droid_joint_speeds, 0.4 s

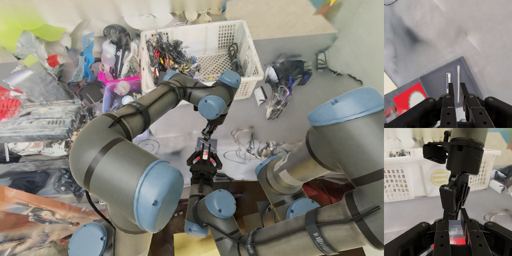R joints 17 -90 -140 -100 34 153, 290 -65 133, 93 -23 -28, -23 -97 1, 19. L joints -126 -120 -91 -83 93 -85, 361 -81 57, -29 26 -92, 69 -61 -39, 12. Camera 5 3 952, 42 -2 -91, -10 -99 -2

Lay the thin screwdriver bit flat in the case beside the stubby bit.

[0.00, 0.00, 0.00, 0.00, 0.00, 0.00, 1.00, 0.00, 0.00, 0.11, -0.12, 0.00, 0.00, 0.70]
